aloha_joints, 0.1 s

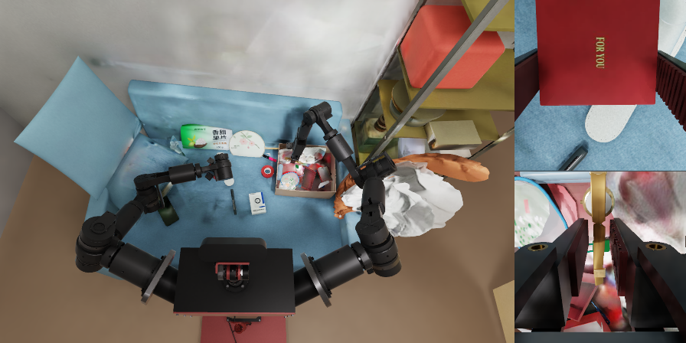R joints -40 60 73 -72 53 103 -47, 570 -245 180, 4 5 -100, 99 -14 3, 17. L joints 25 89 -31 -64 -37 93 -129, 544 154 98, 31 19 -93, 78 -61 14, 76. Camera -178 -43 1491, 46 -1 -89, 0 -100 2
[0.443, 1.546, -0.546, -1.124, -0.644, 1.630, -2.244, 0.88, -0.696, 1.048, 1.268, -1.262, 0.921, 1.802, -0.821, 0.20]

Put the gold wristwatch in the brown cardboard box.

[0.368, 1.685, -0.358, -1.142, -0.700, 1.540, -2.144, 0.68, -0.696, 1.048, 1.268, -1.262, 0.921, 1.802, -0.821, 0.04]
